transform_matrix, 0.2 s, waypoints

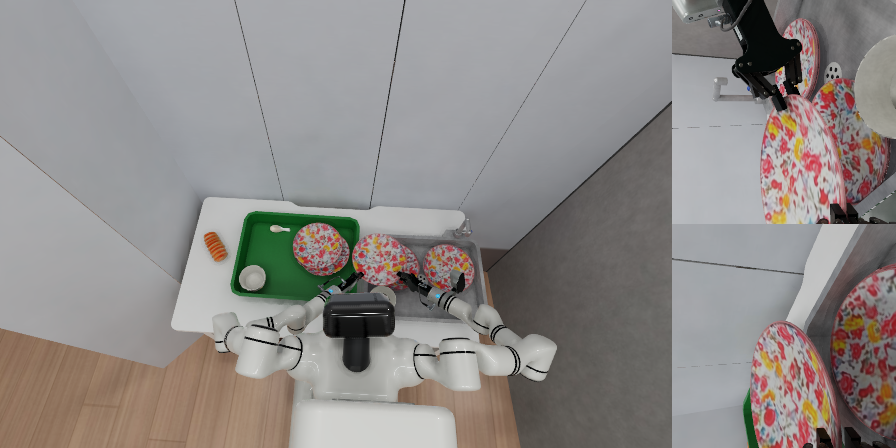R 332 -170 156, 57 72 -40, -26 -30 -92, 16. L 325 -21 161, 65 -63 -41, -30 29 -91, 2. Camera -120 48 1435, 46 3 -89, 6 -100 0
right matrix: 0.783 -0.257 0.567 0.332 -0.622 -0.304 0.721 -0.170 -0.013 -0.917 -0.398 0.156; gripper: 0.016
left matrix: -0.696 -0.298 0.653 0.325 -0.718 0.287 -0.635 -0.021 0.002 -0.910 -0.414 0.161; gripper: 0.002

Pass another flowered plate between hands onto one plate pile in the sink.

right matrix: 0.783 -0.257 0.567 0.334 -0.622 -0.303 0.722 -0.167 -0.014 -0.918 -0.396 0.155; gripper: 0.000
left gripper: 0.000
